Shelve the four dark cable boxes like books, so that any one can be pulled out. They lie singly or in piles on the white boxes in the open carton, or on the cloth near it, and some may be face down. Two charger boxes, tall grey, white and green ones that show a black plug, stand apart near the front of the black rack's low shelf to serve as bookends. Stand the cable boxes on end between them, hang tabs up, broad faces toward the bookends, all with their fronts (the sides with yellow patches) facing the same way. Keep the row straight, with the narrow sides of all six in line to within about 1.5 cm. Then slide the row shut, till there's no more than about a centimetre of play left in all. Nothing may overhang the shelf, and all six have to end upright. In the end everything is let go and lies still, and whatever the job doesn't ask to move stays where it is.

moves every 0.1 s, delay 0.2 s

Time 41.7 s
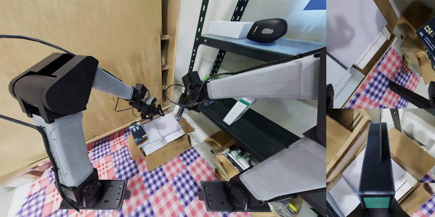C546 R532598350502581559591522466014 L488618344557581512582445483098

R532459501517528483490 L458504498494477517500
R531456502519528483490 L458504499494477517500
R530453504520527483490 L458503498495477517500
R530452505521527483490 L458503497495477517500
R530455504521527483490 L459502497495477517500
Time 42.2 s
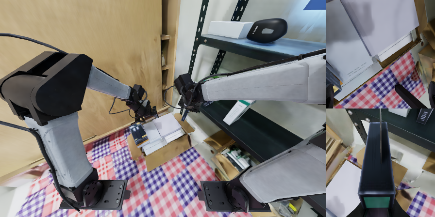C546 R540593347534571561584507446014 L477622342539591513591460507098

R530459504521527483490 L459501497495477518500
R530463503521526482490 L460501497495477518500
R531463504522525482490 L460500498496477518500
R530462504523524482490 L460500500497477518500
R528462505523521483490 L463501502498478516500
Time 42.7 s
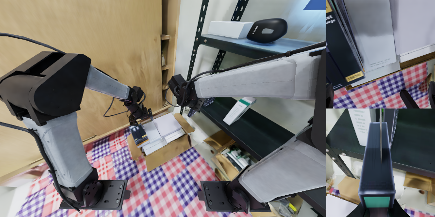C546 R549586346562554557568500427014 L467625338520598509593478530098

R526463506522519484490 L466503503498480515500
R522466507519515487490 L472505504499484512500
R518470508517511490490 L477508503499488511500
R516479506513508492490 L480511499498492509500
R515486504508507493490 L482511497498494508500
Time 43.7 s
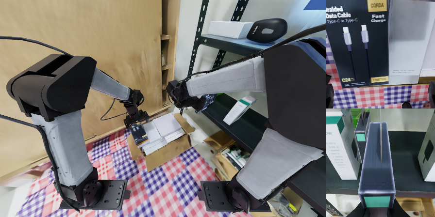C546 R556583346579535550553501415014 L459630336504600503587495548098

R513499499501504494490 L484510491497496506500
R512498499501504494490 L484509491497496506500
R512495500502504495490 L484508492498496506500
R511493500503504495490 L485506494499496506500
R511492500503503495490 L485505495499496506500
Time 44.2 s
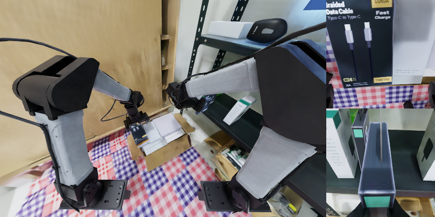C546 R557585346580535549553499415014 L458631334504600501587496549098

R511492500503503495490 L485504496499496506500
R511491500503503495490 L485504496499496506500
R511490500503503495490 L485504496499496506500
R510490500503503495490 L485504496499496506500
R510490500503503495490 L485504496499496506500
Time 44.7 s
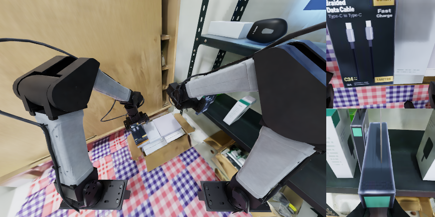C546 R557585346580535549553499415014 L458632334504600501587496549098

R510490500503504495490 L487504496499497505500
R510490500503504495490 L491503497499498503500
R510490501504503496490 L495502498
R509489502505503496490 L498501498
R510489501504503496490 L498501498
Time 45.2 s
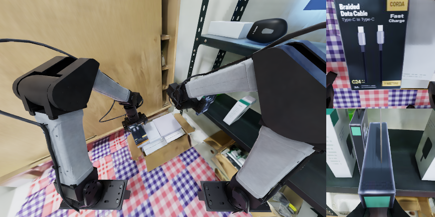C546 R557586346580535549553498415014 L455632334500600500586500551098

R510489500504503495490 L499501498
R510489500503503495490 L499501498
R510489500503503495490 L499501499
R510489501504503495490 L499501499
R510489501504503495490
R510489500503503495490
R510489500503503495490
R510489500503503495490
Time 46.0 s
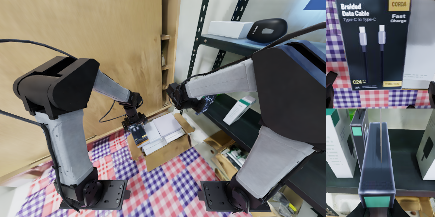C546 R557586346580535549553499415014 L455633333499600500586501551098

R510489500503503495490
R510489500503503495490
R510489500503503495490
R510489500503503495490
R509489501503503495490
R506490501503502496490
R504492501503501498490
R502493501503501498490
R502494500
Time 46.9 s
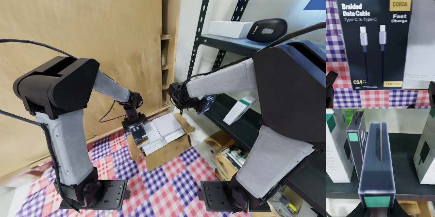C546 R559584346582532548551498414014 L455633333499600500586501551098

R502494500
R501494501
R501495501
R501495501
R507491500503502498490 L499503500
R513486500505504496490 L498507499
R518485501505505495490 L497511499500501500500
R520485502505504495490 L497513501
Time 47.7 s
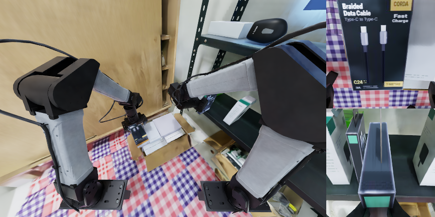C546 R560584346583531547550498413014 L454634333499600499586501552098

R519490505504502497490 L498514502
R518493505501501497490 L499515502
R520495509498500497490 L499516501501503500500
R522498512497500498490 L499517501501503500500
R523502514495499498490 L499517500501503500500
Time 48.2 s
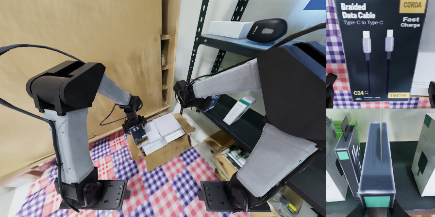C546 R568583350585526545546504411014 L453640333499600499585501552098

R520505514494498499490 L499515501
R516507512493497499490 L500512501
R512509510493497499490 L500507502
R509511509493497499490 L501502503
R507513508494497500490 L501500503
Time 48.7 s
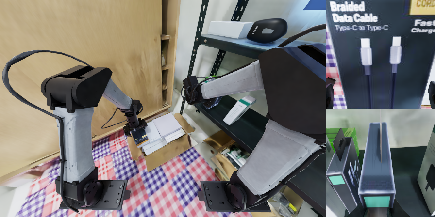C546 R577583356586525544544504410014 L453646332499600499585502552098

R506513507495497501490 L501500503
R506511506496498501490 L501500503
R505511506496498501490 L501499503
R505510506497498501490 L501499503
R504509506498498501490 L501499503
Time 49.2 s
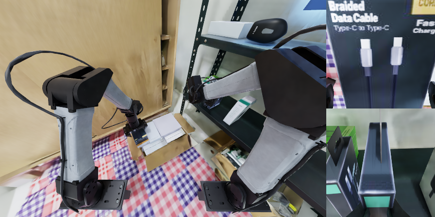C546 R580586358586526544545501411014 L453646332499600499585502552098

R502508504498498501490 L501499503
R500508503497498501490 L501500503
R499507502498498501490 L501500503
R499506502
R499505502
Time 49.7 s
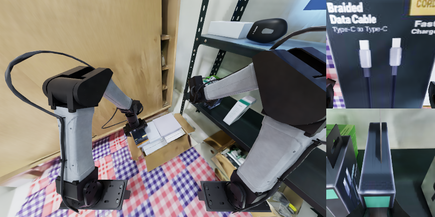C546 R581586359586527544546500411014 L453646332499600500586501551098

R499506502
R499506502
R499506502
R499506502
R499506502
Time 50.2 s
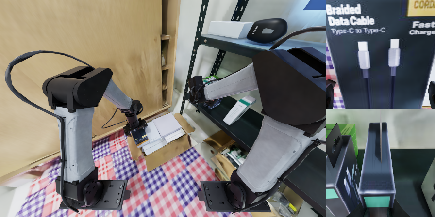C546 R581586359586526544546500411014 L453646332499600500586501550098

R499505501
R500503500
hold
hold
hold
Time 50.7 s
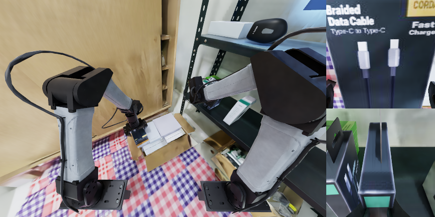C546 R581588359585528545547499412014 L453646332499600500586501550098

hold
R503503503 L500503501
R506506507500499501490 L501507501
R507509508498498501490 L501509500
R507510507497497501490 L501510500
R504509506497497501490 L502507501
R503509505497498501490 L502506501
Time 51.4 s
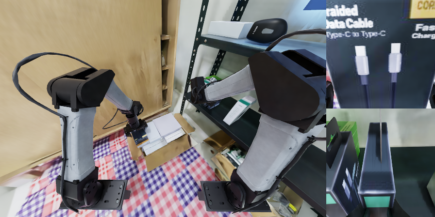C546 R583590362584528546547501412014 L453650332499600500586501550098

R501507503 L502502502
R499505503 L502500503
R499502502500499500516 L502499503501500500468
R499501502500499500516 L502499503501500500468
R499501501500499500513 L502499502500500500478
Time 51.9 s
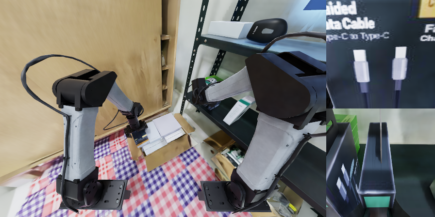C546 R584592363584530546548500413023 L453651332499600499586501550088

L502499502500500500478
R499502500 L502498503501500500478
R499502500 L502498503
R494501498 L502492503
R490500496 L502485503
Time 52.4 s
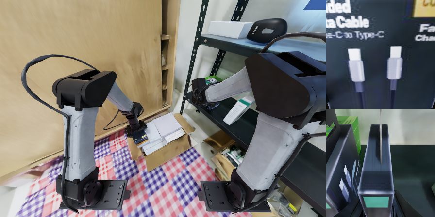C546 R584592362584530546549500413029 L453651332499600499586501550088

R482499492 L502471503
R477496489 L503457505
R466491485503500500500 L510454512506504495490
R461485482505501500500 L518458519510508491490
R471480489510502501500 L517470514508507492490
R474473497513499507526 L522476510508511489490
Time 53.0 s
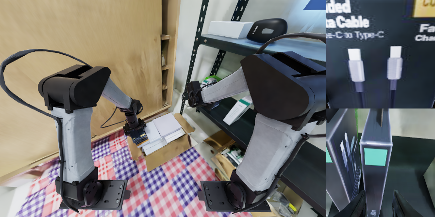C546 R576597355583534544550487415029 L453642332499600500588501548088

R476472499510495511526 L527477509509513486490
R471475499505489515512 L533475507510517483490
R468483499500485517500 L537474507511518482490
R468493496495482518500 L540474506511520481490
R467499494491480517500 L541474505511520481490
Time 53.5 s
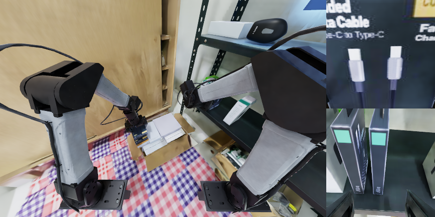C546 R568591354576540551556498417055 L459638335512599508592486536088

R465500493490479517500 L542472504511521481490
R463498493491478517500 L543471503511521481490
R462498492491477518500 L544470503511521480490
R462498490491477518500 L545469503511521479490
R461498489491477518500 L545469502511521479490
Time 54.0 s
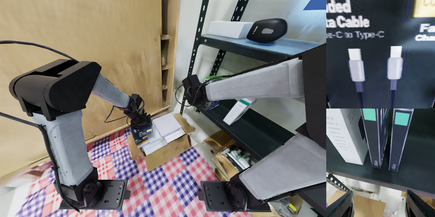C546 R559591351554559560572503431055 L471633338533593514593465512088

R461498488491477518500 L545468501511521479490
R462497487491477519500 L545468501511521479490
R462497486491477519500 L544467501512521479490
R462496486491477519500 L544468501512521479490
R465496486491478519500 L543468500512521479490
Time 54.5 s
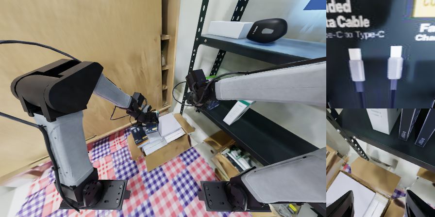C546 R546591347524575562586513451055 L484628339554583515584447487088

R466495487492478519500 L543469500512521479490
R465492488493477519500 L543470500512521480490
R465490487493477519500 L543472498511522480490
R464487487494477520500 L542472496510522480490
R464483489495477521500 L542471496510522479490
